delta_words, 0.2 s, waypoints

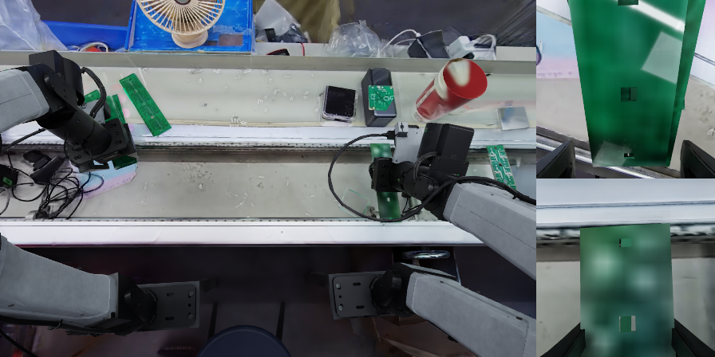R 278 569 207, -1 88 48, 100 1 -1, 46. L -305 553 219, 0 100 2, 91 -1 41, 63. Camera 684, 3 95 30, 100 -3 0

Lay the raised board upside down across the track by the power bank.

R right 1 down 3 away 4 tipaway 0 close 11 L left 1 down 3 away 4 tipaway 1 ccw 1 open 1
